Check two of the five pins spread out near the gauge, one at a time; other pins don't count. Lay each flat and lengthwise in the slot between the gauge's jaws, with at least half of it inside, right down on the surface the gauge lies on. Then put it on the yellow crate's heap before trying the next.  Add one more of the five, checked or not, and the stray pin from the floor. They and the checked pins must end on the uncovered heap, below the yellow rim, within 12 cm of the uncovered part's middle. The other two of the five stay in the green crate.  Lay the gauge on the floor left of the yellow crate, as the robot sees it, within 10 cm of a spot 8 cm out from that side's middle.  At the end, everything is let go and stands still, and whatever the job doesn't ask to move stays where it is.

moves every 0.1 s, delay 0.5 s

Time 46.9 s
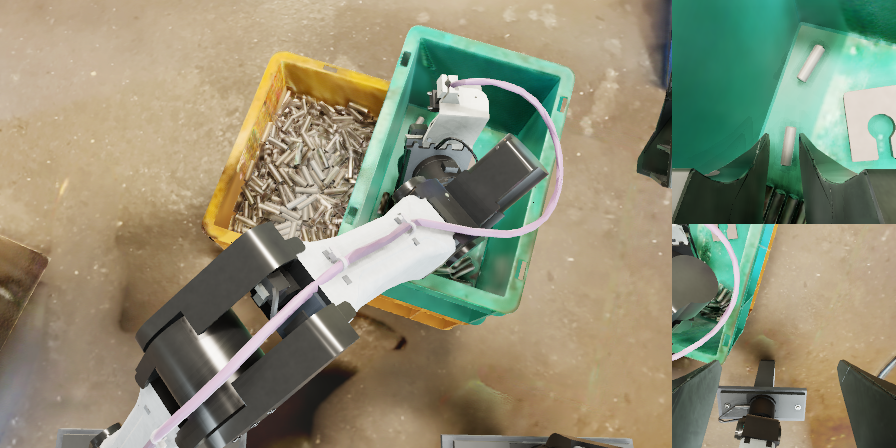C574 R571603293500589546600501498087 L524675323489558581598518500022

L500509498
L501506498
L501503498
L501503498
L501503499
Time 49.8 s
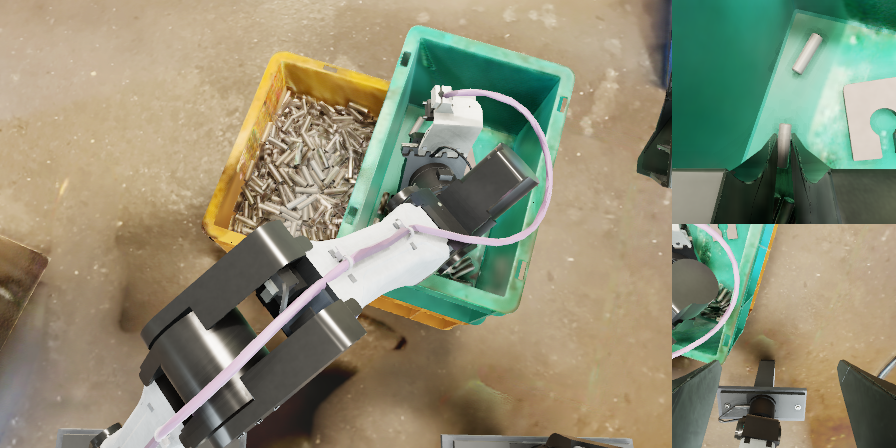C574 R571603293500589546600501498087 L524679322491558581599516499009

L500396498503512487491
L489408500501512487491
L474429504500511488491
L462444510500510489491
L453470509500511491491
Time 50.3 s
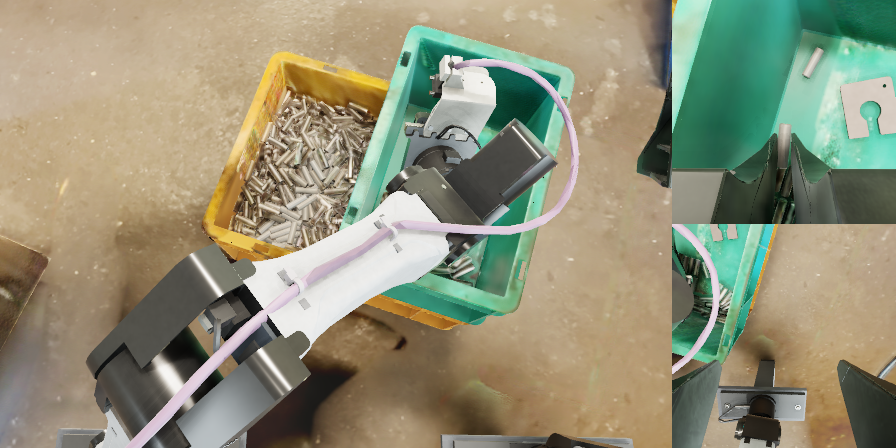C574 R571603293500589546600501498087 L524661320495560579599516494009

L448494506499512494491
L450522502498513497491
L454538501498513497491
L465550497499511499491
L473555494500509499492
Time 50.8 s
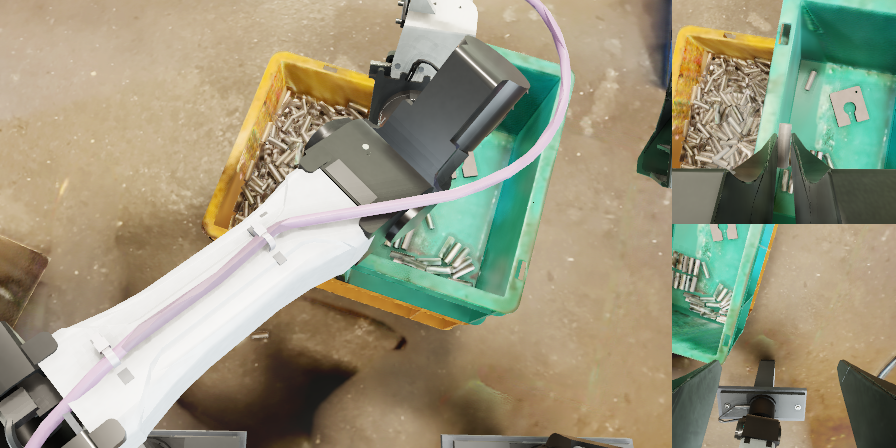C574 R571603293500589546600501498087 L515636321512561578599502483009

L483555493502507501492
L487559493502504502491
L490558493501502504492
L489553493499500504492
L491538497500500503492
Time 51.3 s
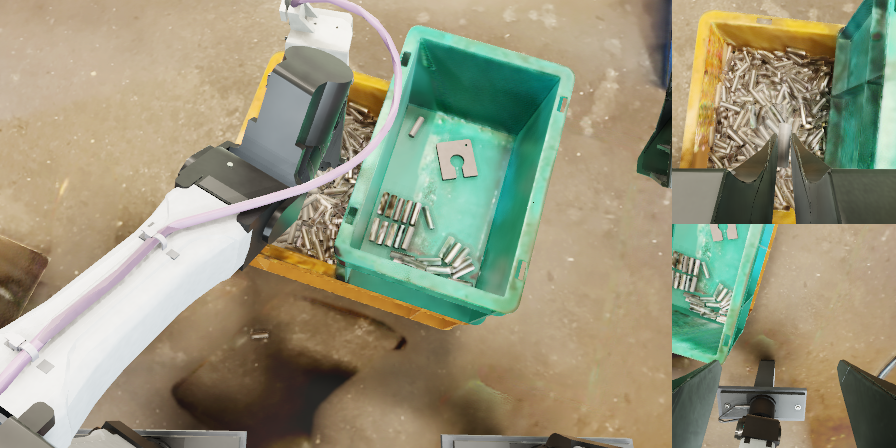C574 R571603293500589546600501498087 L495652325521562576597496476009

L494528500
L494521501
L494517501
L495512501
L495509502
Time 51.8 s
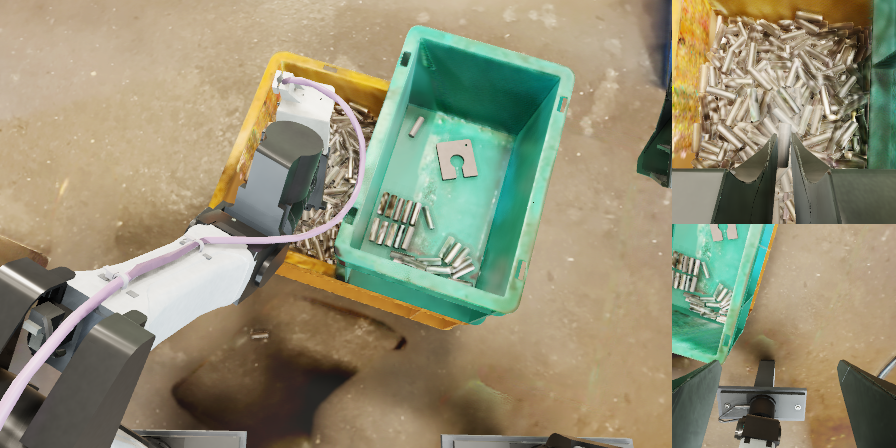C574 R571603293500589546600501498087 L491676322524560577596497473009

L496504503
L496501503
L496499503
L496499502
L495499502
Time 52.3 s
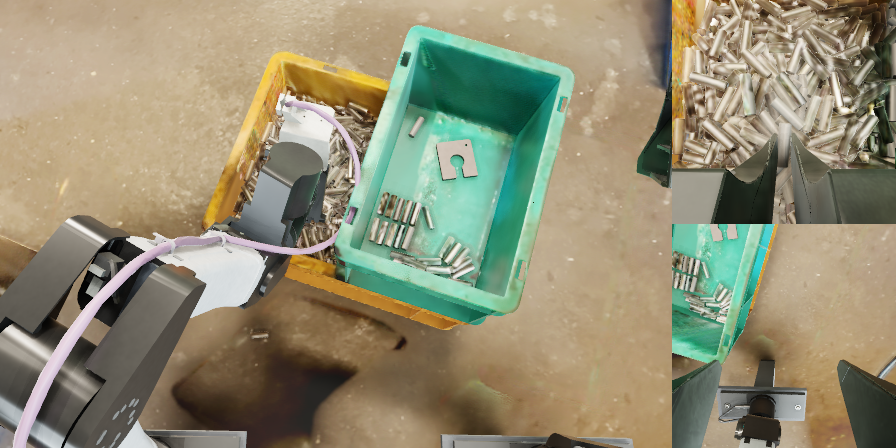C574 R571603293500589546600501498087 L491686321523560577596498472009

L495499502
L496499502
L497499502
L499498501
L499499501
hold
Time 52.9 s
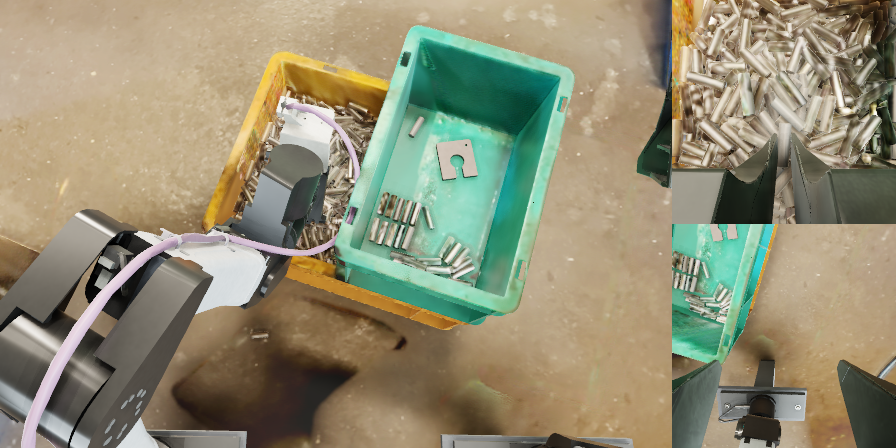C574 R571603293500589546600501498087 L490687322523560577596498472009

hold
L500499501501499501516
L500499501501499500516
L500499501501499500513
hold
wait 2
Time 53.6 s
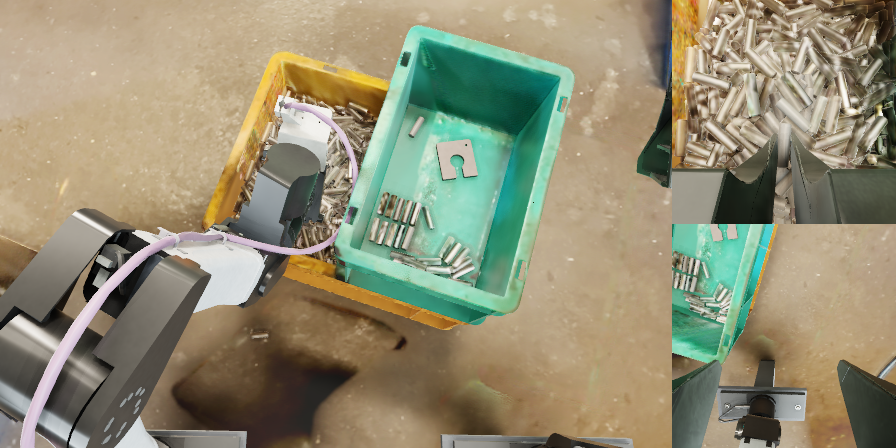C574 R571603293500589546600501498087 L490687322523560577596499472010

L501491499
L501482499
L502470498500501500500
L504455502503502498500
L502450494503507498500
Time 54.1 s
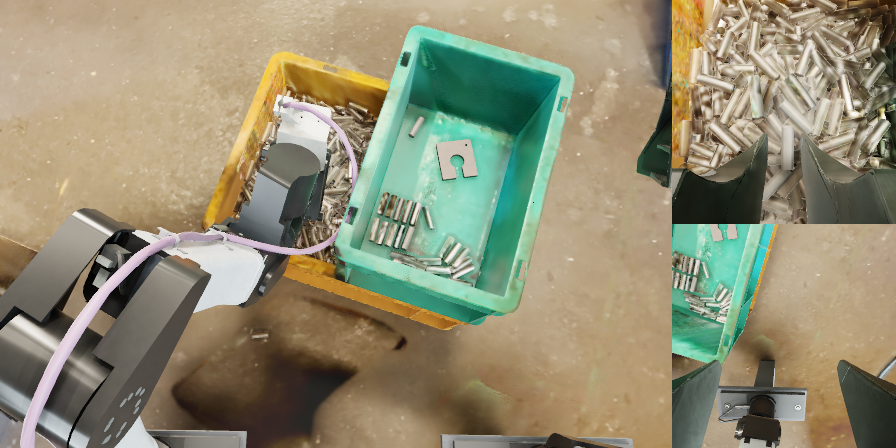C574 R571603293500589546600501498087 L489686323522559578596500473024

L500452484501513499500
L493459464497522501508
L486467446494528504508
L486477438493533505512
L489482439494537505508
